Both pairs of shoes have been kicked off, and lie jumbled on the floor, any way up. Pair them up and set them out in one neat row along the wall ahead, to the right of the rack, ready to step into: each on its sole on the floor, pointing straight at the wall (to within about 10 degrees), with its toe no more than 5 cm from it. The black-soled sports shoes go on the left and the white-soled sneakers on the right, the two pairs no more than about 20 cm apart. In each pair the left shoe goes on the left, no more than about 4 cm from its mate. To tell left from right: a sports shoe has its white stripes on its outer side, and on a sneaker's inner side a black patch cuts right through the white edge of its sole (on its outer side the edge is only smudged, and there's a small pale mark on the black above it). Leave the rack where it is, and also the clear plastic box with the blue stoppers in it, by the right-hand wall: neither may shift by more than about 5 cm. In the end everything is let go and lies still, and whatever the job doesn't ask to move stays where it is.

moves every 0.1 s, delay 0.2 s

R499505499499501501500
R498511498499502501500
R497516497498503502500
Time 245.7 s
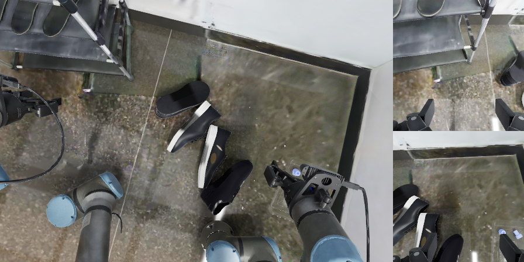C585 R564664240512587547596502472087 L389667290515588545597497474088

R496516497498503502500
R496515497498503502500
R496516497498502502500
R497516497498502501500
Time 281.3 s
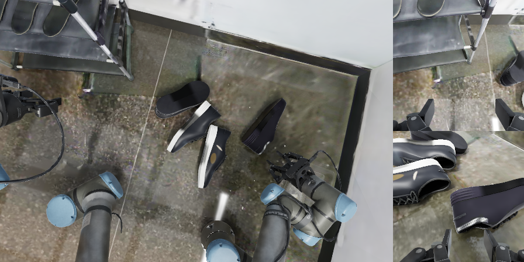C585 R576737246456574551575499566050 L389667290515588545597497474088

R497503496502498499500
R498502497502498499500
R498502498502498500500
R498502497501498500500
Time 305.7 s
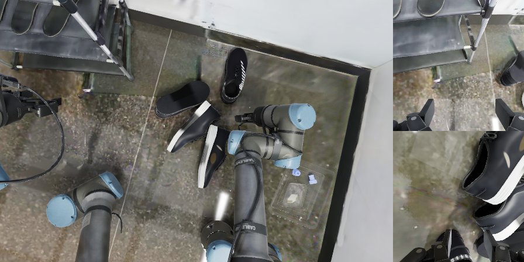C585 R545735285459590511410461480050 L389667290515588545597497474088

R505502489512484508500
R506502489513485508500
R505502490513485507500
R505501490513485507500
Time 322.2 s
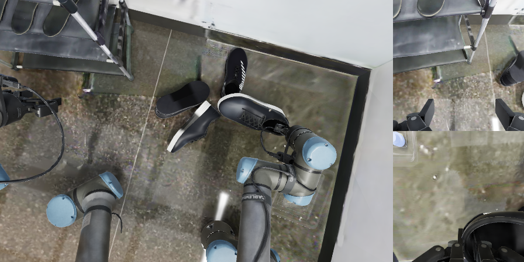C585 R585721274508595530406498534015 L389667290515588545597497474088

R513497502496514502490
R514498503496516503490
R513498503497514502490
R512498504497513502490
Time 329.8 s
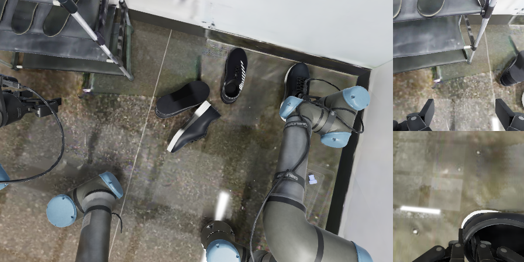C585 R604749290476597498518506598013 L389667290515588545597497474088

R500503501
R500502502
R500503502
R500502501
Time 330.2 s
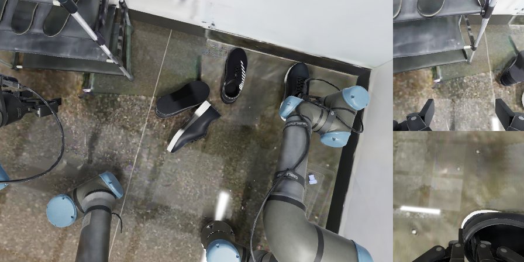C585 R604750291476597498518506598013 L389667290515588545597497474088

R500502501
R499502501
R499503501
R499503501
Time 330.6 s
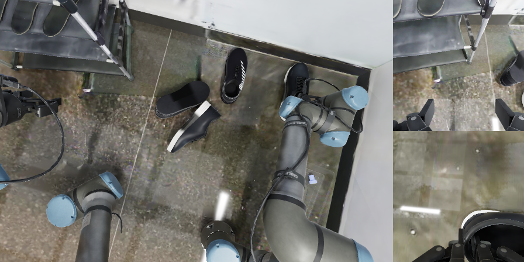C585 R604751291476597499518506598013 L389667290515588545597497474088

R499502501
R499501500500500500537
R499500500500500500537
R499500500500500500537
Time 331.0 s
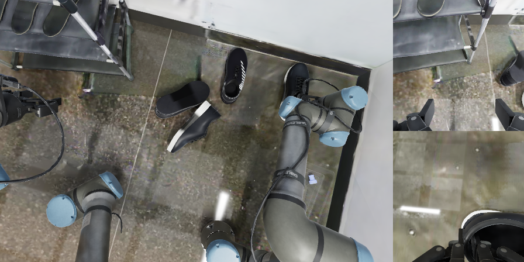C585 R604752291476597499518506598013 L389667290515588545597497474088

R499500500500500500525
R500500500500500500513
hold
hold
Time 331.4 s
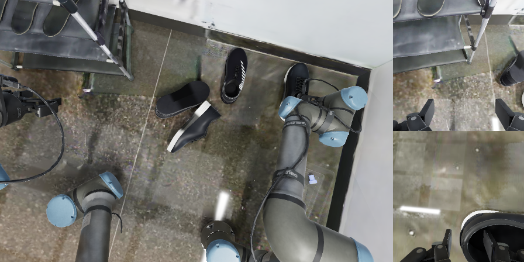C585 R604752291476597499518506598050 L389667290515588545597497474088

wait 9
R501496500
R502492500
R502487500
R502485500
R503484500501500501500
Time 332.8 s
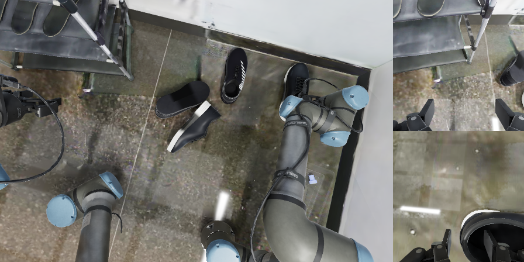C585 R604750291476597498518506598050 L389667290515588545597497474088

R503488500
R499488500501501502500
R495487500501502502500
R493485499502503502500
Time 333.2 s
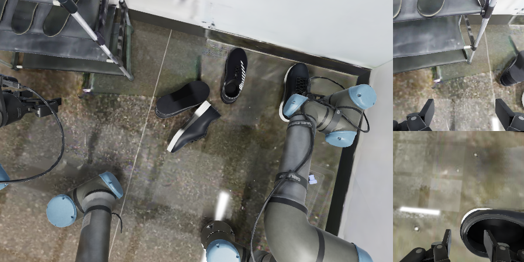C585 R605745291475597499518506598050 L389667290515588545597497474088

R493485499502503502500
R494489499502502502500
R491492499502502503500
R488494498502503504500
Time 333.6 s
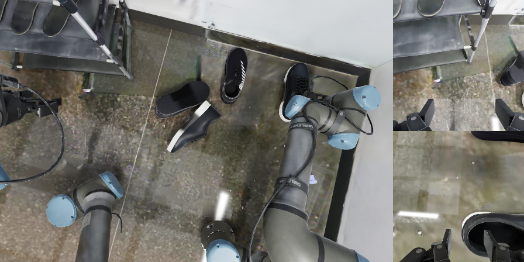C585 R602740291472596502521504598050 L389667290515588545597497474088

R485494497503504504500
R485494498503504504500
R485494498503504504500
R487495498502504504500
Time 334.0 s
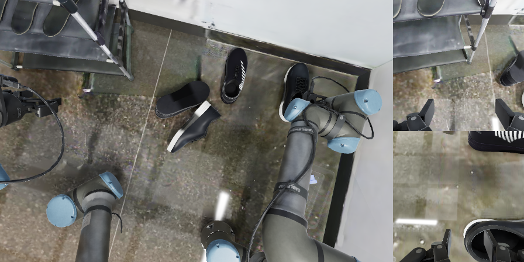C585 R598737290468594506524502597050 L389667290515588545597497474088

R486497498502503504500
R485499498503503504500
R483500498503504504500
R482499498503504504500
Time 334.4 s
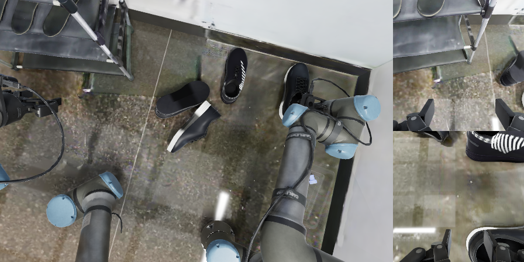C585 R593736289463592511529500596050 L389667290515588545597497474088

R482499498502504504500
R483499498503503504500
R485500498502503504500
R485500498502503504500
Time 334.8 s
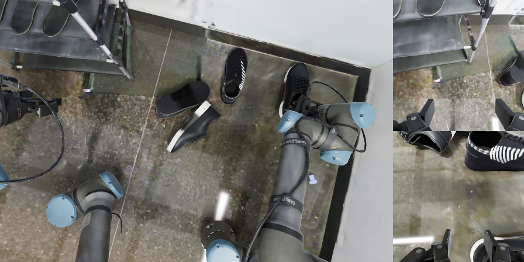C585 R587735289459590516533499594050 L389667290515588545597497474088

R484500498502503504500
R482500498503503504500
R482500498503503504500
R483500498502504505500
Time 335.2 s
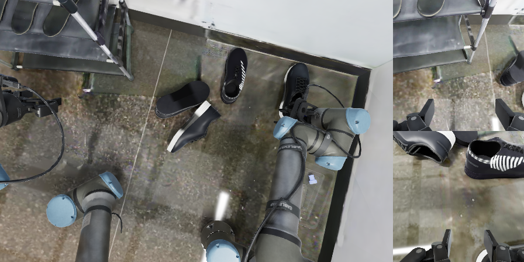C585 R582735288455587520537498593050 L389667290515588545597497474088

R483500498502504505500
R484500498502503504500
R484500498502503504500
R484500498502503504500
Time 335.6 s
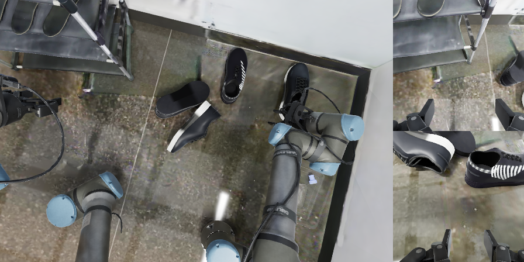C585 R576735287451584525542497591050 L389667290515588545597497474088

R483500497502503505500
R482500497503503504500
R483500498503503505500
R483500498502503505500
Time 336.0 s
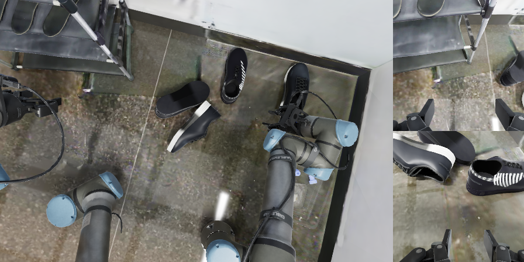C585 R570735286448580529545497589050 L389667290515588545597497474088

R484500498502503505500
R484501497502503504500
R483501498502503504500
R483500498502503505500
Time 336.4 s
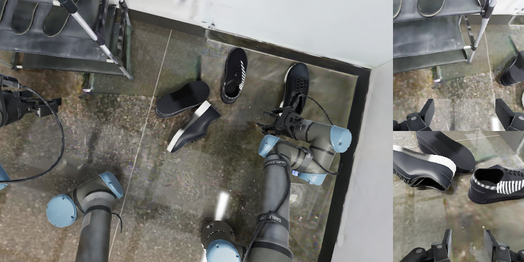C585 R564735285445576534549497587050 L389667290515588545597497474088

R482500498502503505500
R483500497502503505500
R482501497502503505500
R484500498502503505500
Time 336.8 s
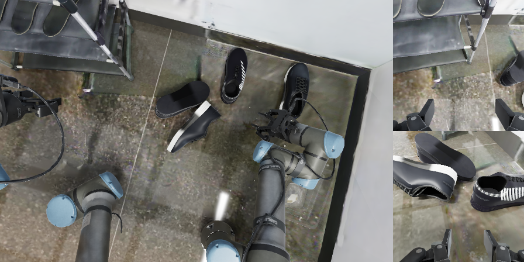C585 R559735284442572538553498585050 L389667290515588545597497474088

R483501498502502505500
R483502499502502505500
R483504498502503505500
R483504499501503505500
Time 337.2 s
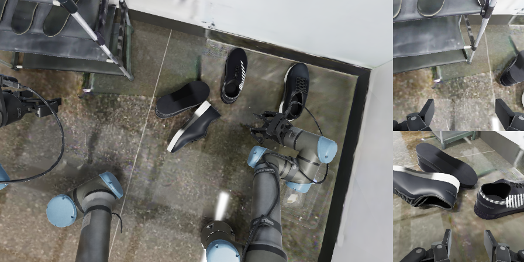C585 R553735284439567542556499583050 L389667290515588545597497474088

R484504498501503505500
R485504499501502505500
R486504499502502505500
R489503499501501503500
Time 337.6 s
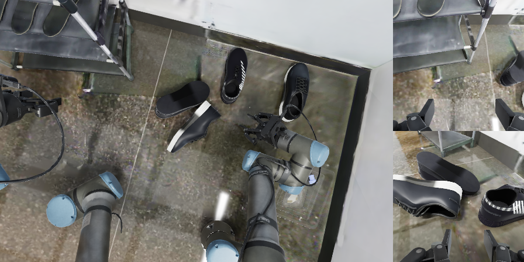C585 R547735283437562546559500581050 L389667290515588545597497474088

R490503499501501503500
R491504499500501503500
R491504500501502503500
R492504500500502503500
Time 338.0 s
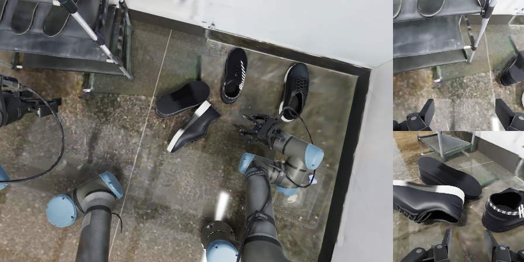C585 R543736283435558548560501580050 L389667290515588545597497474088

R492504500
R492504500500501502500
R493504499501501502500
R494503499
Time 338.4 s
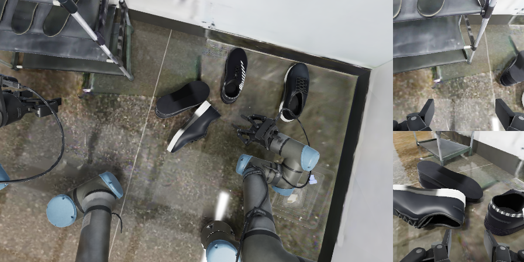C585 R541737283434556550562503578050 L389667290515588545597497474088

R495503499500500502500
R495503500
R495503500500501502500
R495502500
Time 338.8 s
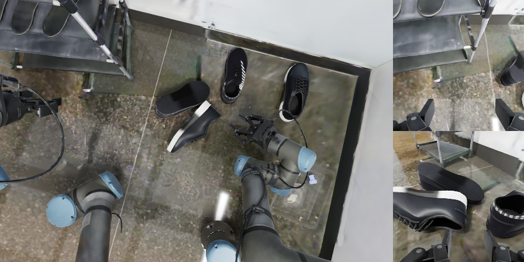C585 R539738283433554551563503578050 L389667290515588545597497474088

R496502499
R497502499500500501500
R497503499
R497503500
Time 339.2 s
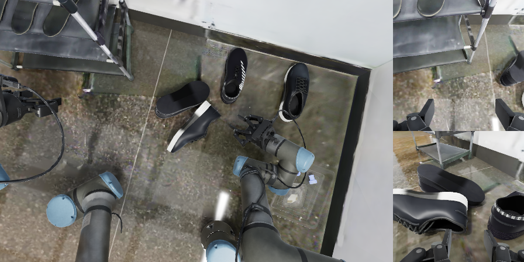C585 R538738283433553552563504577050 L389667290515588545597497474088

R497503500500500501500
R497503500
R496503499500500502500
R496503499
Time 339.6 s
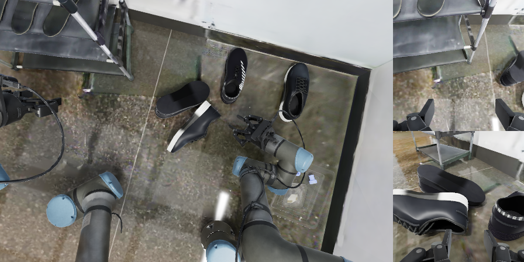C585 R537738283433552553564504577050 L389667290515588545597497474088

R496503500
R497503500500501501500
R497503500
R498503499
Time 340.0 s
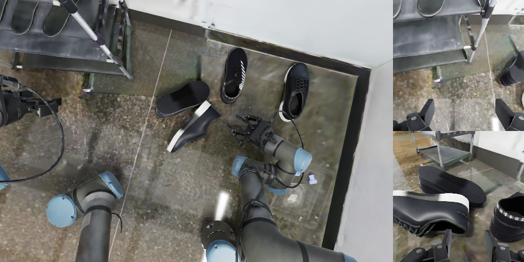C585 R536739284432551553564505577050 L389667290515588545597497474088

R498502499
R499502499
hold
hold
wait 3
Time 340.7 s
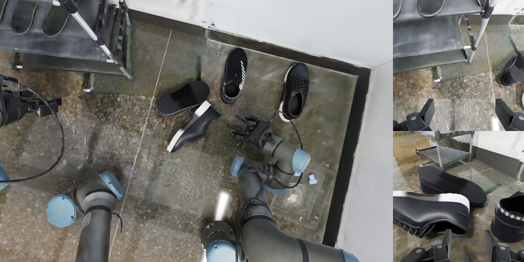C585 R535740283432550554564505576050 L389667290515588545597497474088

R498504502
R496509504
R494513505
R494513505
R493513506
R494513506
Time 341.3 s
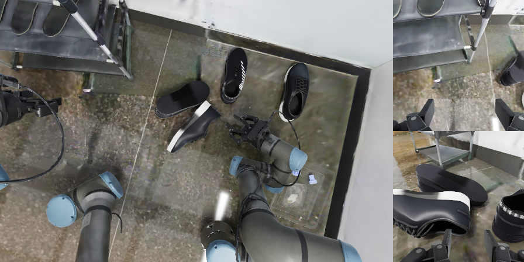C585 R534743284432550553564505576050 L389667290515588545597497474088

R495511505
R495511505
R494512505
R493514506
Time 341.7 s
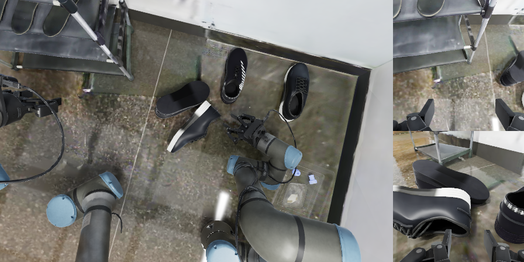C585 R532748286432550553564505576050 L389667290515588545597497474088

R493513506
R493512506
R493511507
R493511507
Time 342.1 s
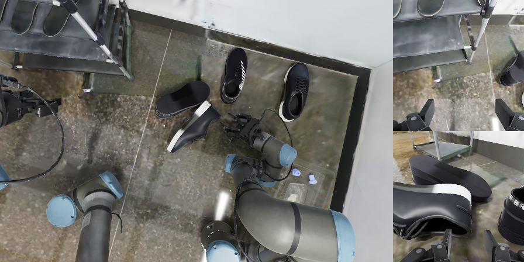C585 R529753288432550553564505576050 L389667290515588545597497474088

R493510507
R494509506
R495507505
R495505505
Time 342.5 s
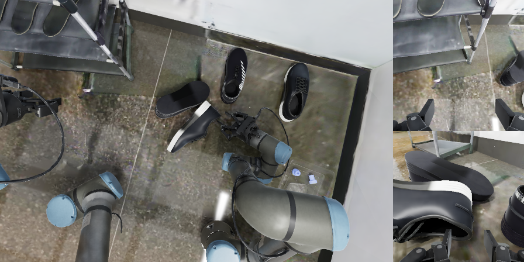C585 R526757290432550553564505576050 L389667290515588545597497474088

R494504505
R494504505
R495504504
R496503504
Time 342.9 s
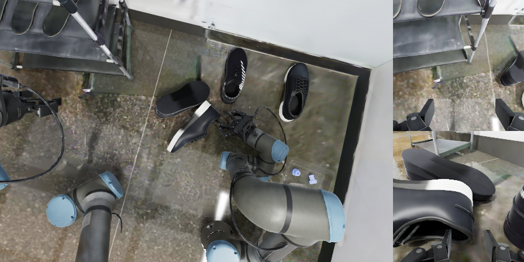C585 R524759292432550553564505576050 L389667290515588545597497474088

R496503504
R497502503
R497502503
R498501503
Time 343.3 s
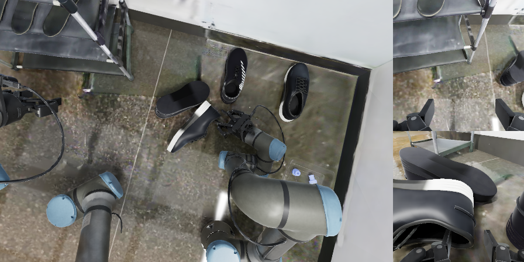C585 R523760293432550553564505576050 L389667290515588545597497474088

R498502503
R498502503
R498502503
R498501502
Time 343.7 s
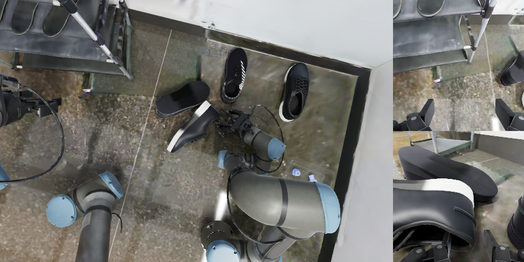C585 R522761294432550553564505576050 L389667290515588545597497474088

R498501502
R498501502
R498501502
R498501502
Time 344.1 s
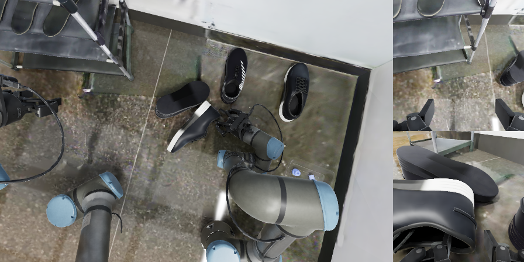C585 R521761295432550553564505576050 L389667290515588545597497474088

R498501502
R498501502
R499501502
R498501502
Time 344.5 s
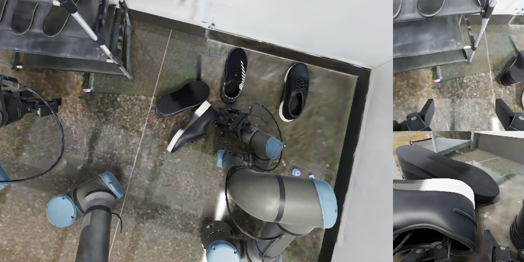C585 R520762295432550553564505576050 L389667290515588545597497474088

R499501502
R499500502
hold
hold
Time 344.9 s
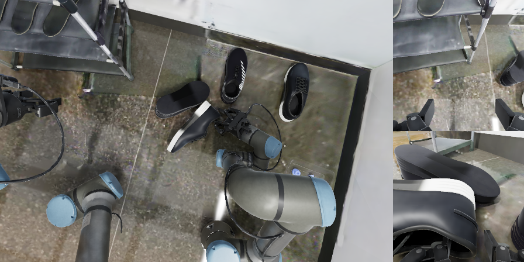C585 R520762295432550553564505576050 L389667290515588545597497474088

hold
hold
R500500500500500500460
R500500500500500500460
R500500500500500500460
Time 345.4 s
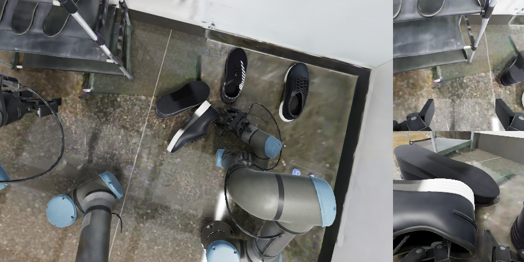C585 R520762296432550553564505576049 L389667290515588545597497474088

R500500500500500500468
R500500500500500500480
R500500500500500500480
R500500500500500500480
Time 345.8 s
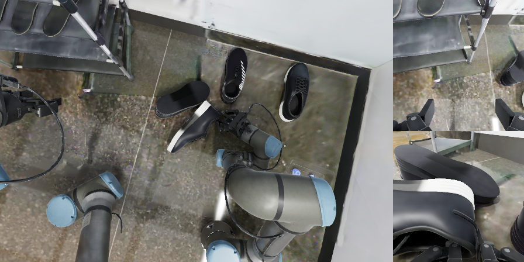C585 R520762296432550553564505576020 L389667290515588545597497474088

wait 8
R500497500
R500494500
R500488500500500499490
R500485500499500498490
R500483500
